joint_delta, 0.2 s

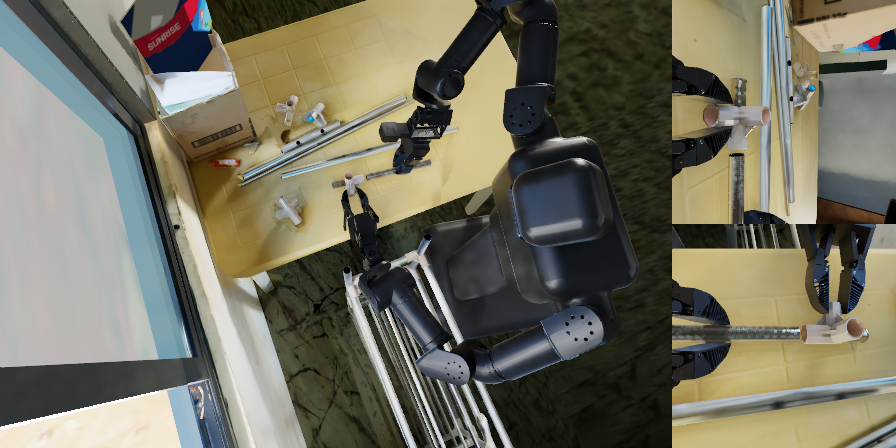R joints -58 -110 81 -145 -122 33 -30, 250 -303 31, 30 22 -93, 6 -98 -21, 21. L joints -50 15 -78 -82 42 11 -22, 404 -249 21, 5 -95 -31, -100 -6 3, 27. Camera 525 188 1382, -4 -25 -97, -98 17 0

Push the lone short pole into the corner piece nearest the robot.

R501504505497498485489479 L500500500500500500500473
